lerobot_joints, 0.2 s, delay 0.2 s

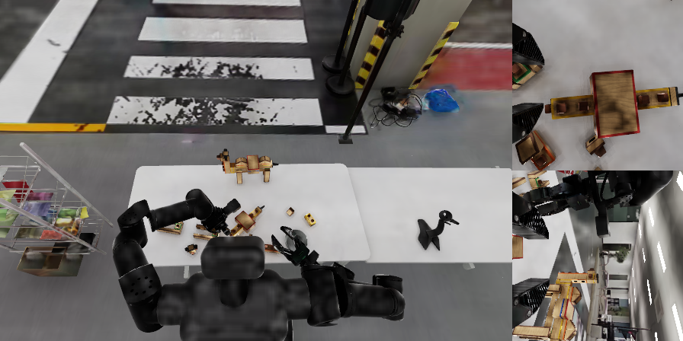R joints -3 -66 70 -96 -27 -56 -18, 315 -171 248, 77 64 -1, 64 -77 1, 47. L joints -69 33 -92 -96 90 62 29, 402 79 112, 19 -13 -97, -80 -59 -7, 47. Camera -94 -38 1429, 53 -4 -85, -4 -100 2
{"right_j1.pos": -3.0, "right_j2.pos": -65.9, "right_j3.pos": 69.6, "right_j4.pos": -95.5, "right_j5.pos": -27.3, "right_j6.pos": -55.8, "right_j7.pos": -18.3, "right_grip.pos": 49, "left_j1.pos": -69.5, "left_j2.pos": 33.2, "left_j3.pos": -91.6, "left_j4.pos": -96.1, "left_j5.pos": 89.8, "left_j6.pos": 61.9, "left_j7.pos": 29.4, "left_grip.pos": 48}

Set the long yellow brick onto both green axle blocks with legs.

{"right_j1.pos": -2.9, "right_j2.pos": -65.8, "right_j3.pos": 69.5, "right_j4.pos": -95.4, "right_j5.pos": -27.2, "right_j6.pos": -55.9, "right_j7.pos": -18.3, "right_grip.pos": 50, "left_j1.pos": -83.4, "left_j2.pos": 20.9, "left_j3.pos": -104.9, "left_j4.pos": -96.1, "left_j5.pos": 63.7, "left_j6.pos": 64.7, "left_j7.pos": -4.9, "left_grip.pos": 49}
